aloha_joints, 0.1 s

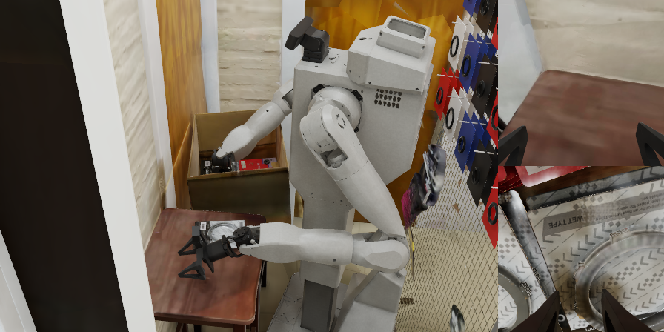R joints -50 -36 91 91 52 36 62, 471 -76 -122, 0 0 -100, -20 98 0, 35. L joints -39 3 28 -130 23 25 -10, 339 494 89, 82 44 -36, 48 -88 0, 89. Camera -284 1474 1233, 31 -76 -56, -93 -38 0
[-0.687, 0.051, 0.484, -2.260, 0.396, 0.439, -0.176, 0.99, -0.881, -0.636, 1.585, 1.587, 0.900, 0.622, 1.078, 0.39]

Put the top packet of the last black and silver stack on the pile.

[-0.687, 0.051, 0.484, -2.260, 0.396, 0.439, -0.176, 0.99, -0.876, -0.634, 1.586, 1.582, 0.907, 0.616, 1.072, 0.40]
